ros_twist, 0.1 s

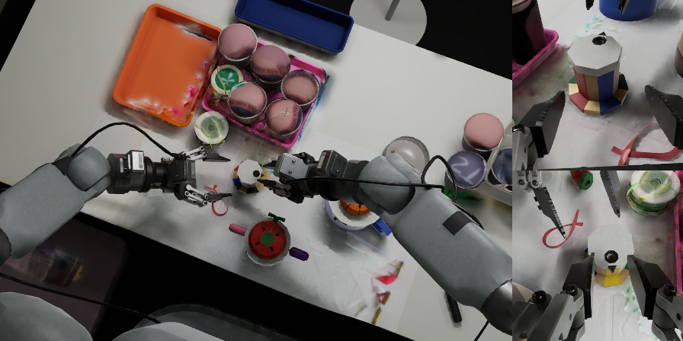R 372 112 95, -3 67 -74, 100 4 -1, 30. L 348 181 47, 37 -77 -52, -90 -43 1, 67. Camera 141 41 1317, 19 7 -98, 36 -93 0

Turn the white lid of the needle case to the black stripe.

right_twist: {linear: {x: 0.021, y: -0.015, z: 0.016}, angular: {x: -0.45, y: -0.05, z: 0.36}}
right_gripper: {position: 0.070}
left_twist: {linear: {x: 0.000, y: 0.000, z: 0.000}, angular: {x: 0.00, y: 0.00, z: 0.00}}
left_gripper: {position: 0.068}
